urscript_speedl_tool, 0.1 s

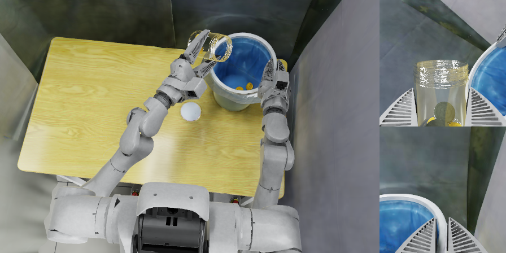R 299 1045 572, 16 37 91, 98 0 -18, 18. L 71 938 575, 59 9 80, 39 84 -38, 90. Camera 1293, 0 95 31, 100 0 0

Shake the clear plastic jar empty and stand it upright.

speedl(in_tool([0.000, 0.000, 0.000, 0.00, 0.00, 0.00]), a=5) # right
rq_move(228) # right
speedl(in_tool([-0.082, -0.029, -0.097, 0.07, -0.06, -0.44]), a=5) # left
rq_move(86) # left
